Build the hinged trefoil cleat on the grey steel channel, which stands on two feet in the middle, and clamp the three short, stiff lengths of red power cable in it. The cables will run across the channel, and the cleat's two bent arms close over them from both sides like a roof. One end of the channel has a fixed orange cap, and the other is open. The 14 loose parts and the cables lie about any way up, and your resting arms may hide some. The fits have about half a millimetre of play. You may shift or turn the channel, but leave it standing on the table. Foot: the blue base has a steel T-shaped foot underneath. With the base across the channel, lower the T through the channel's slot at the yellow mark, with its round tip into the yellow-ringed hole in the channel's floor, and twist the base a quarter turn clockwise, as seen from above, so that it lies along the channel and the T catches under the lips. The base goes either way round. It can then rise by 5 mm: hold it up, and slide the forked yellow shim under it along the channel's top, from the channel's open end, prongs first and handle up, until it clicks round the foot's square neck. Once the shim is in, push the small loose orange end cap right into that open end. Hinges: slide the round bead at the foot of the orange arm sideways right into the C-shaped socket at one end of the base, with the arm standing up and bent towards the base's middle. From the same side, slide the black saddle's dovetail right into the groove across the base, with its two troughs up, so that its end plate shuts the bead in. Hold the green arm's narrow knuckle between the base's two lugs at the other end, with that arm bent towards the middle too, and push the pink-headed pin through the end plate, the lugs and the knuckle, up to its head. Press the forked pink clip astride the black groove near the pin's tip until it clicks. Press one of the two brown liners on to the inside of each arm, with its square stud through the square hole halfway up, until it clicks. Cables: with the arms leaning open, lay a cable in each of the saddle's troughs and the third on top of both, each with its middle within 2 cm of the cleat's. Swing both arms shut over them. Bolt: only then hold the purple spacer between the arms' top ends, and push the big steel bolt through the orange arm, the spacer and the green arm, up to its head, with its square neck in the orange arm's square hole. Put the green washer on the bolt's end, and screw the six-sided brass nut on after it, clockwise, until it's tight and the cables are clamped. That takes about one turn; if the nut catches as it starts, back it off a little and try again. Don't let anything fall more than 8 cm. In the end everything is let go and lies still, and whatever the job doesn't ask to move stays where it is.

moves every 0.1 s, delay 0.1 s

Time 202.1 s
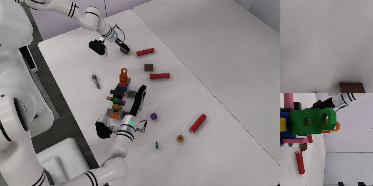C554 R504683393528512595503401511028e446649281 L482723486535587536427501569041e407623455

R493496510493491500500 L486473494502507504490
R492494512491489499500 L482475488502511507490
R491494514490488500500 L481478484502515508490
R492492514490487499500 L484481481502516508490
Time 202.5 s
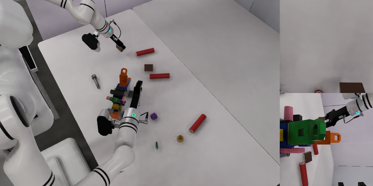C554 R501682397516522596505402521028e457645278 L476714481533589533438494578041e403617460

R493492514491487498500 L486483481502516509490
R495493512493489498500 L490484479502517508490
R496493510494491499500 L493485479501517507490
R498496506496495499500 L492487478501517508490
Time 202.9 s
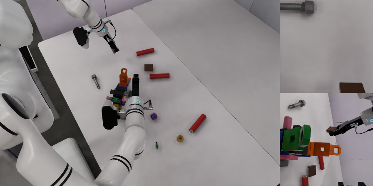C554 R496680403498534594501406534028e475634278 L470708470528592526464485592041e401609464

R501497502 L494487478501517507490
L495488478501518506490e502491501
L495488479501517506490e503493500
L495489477500517507490
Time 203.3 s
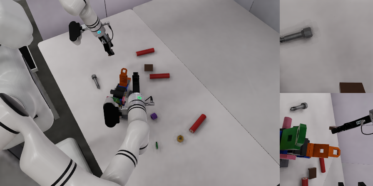C554 R497679403497535594499406535028e479631279 L467703461524595520491481598041e403604465

L497489476500518506490
L498490477500518505490
L497491478500518506490
L498492478500517505490
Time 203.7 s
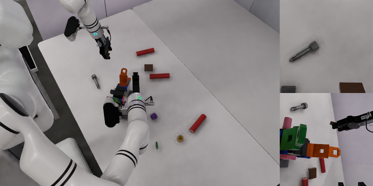C554 R497679403497535593499406535028e479631279 L465700452521597515516482597041e405601464

L499492476499517505490
L498493476499518505490
L499493476499518504490
L499494475498519504490
